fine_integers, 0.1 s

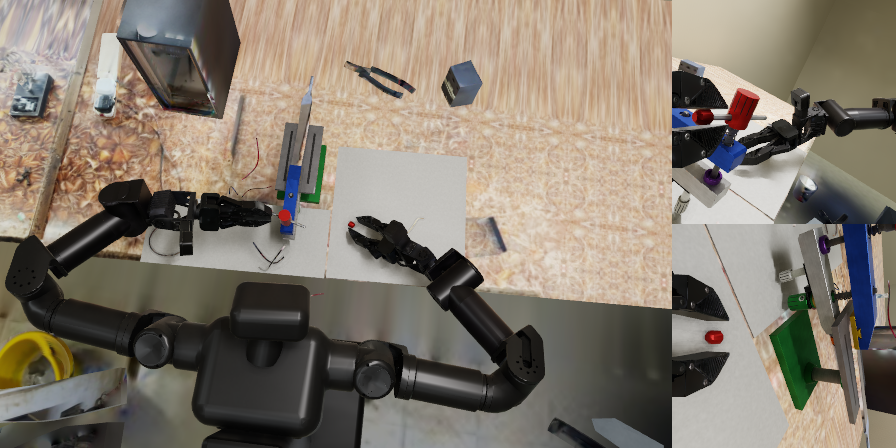R 385 -157 35, 44 75 -49, 87 -50 0, 33. L 338 72 202, 13 -97 -19, -48 11 -87, 16. Camera -20 -146 1445, 28 3 -96, 13 -99 0
38451,-15652,3500,-20365,-11767,-11869,3254,33763,7175,20247,6941,-21628,18394,1560

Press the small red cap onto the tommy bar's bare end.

38598,-15460,3202,-20406,-11752,-11850,3244,33784,7193,20256,6949,-21624,18402,0
